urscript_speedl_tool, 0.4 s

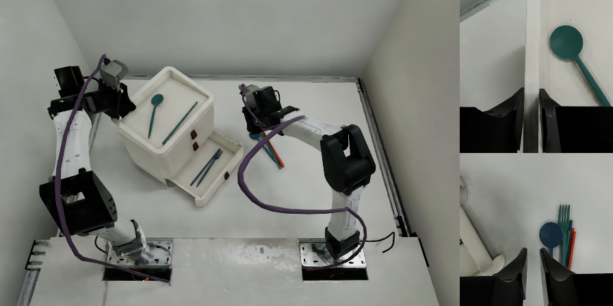R 95 867 616, -33 75 58, 87 0 50, 13. L -295 697 576, 48 51 71, 83 -1 -56, 16. Camera 964, 2 87 50, 100 -2 0

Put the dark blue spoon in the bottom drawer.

speedl(in_tool([-0.022, 0.034, 0.022, 0.02, -0.03, 0.00]), a=5) # right
rq_move(221) # right
speedl(in_tool([0.000, 0.000, 0.000, 0.00, 0.00, 0.00]), a=5) # left
rq_move(255) # left
